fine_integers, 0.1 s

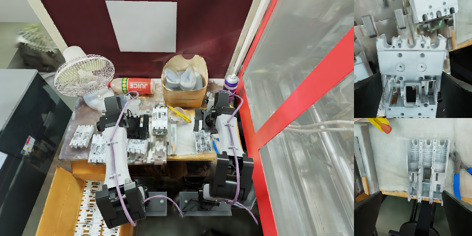R 302 -136 113, 35 21 -91, 1 -97 -23, 86. L 257 149 165, 43 -32 -85, -20 -95 25, 73. Camera -81 9 921, 49 -2 -87, 0 -100 2
30242,-13639,11330,-28676,516,-5228,8579,25731,14937,16480,27585,-2034,6692,7304

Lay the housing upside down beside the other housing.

30165,-11411,13697,-25920,1316,-5074,8680,26776,12666,18167,25107,-743,6206,3173
